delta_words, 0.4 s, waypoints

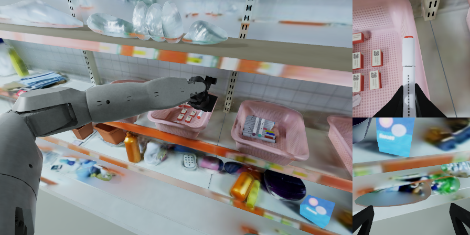R 572 747 196, 51 61 60, 82 -14 -56, 89. L 132 411 639, 32 72 62, 86 5 -50, 13. Base. Head 33 36. Camera 546, 1 59 81, 100 -1 0

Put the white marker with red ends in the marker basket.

R right 0 close 1 L right 129 down 7 near 53 tipnear 1 cw 8 tipleft 1 close 13 B500500500
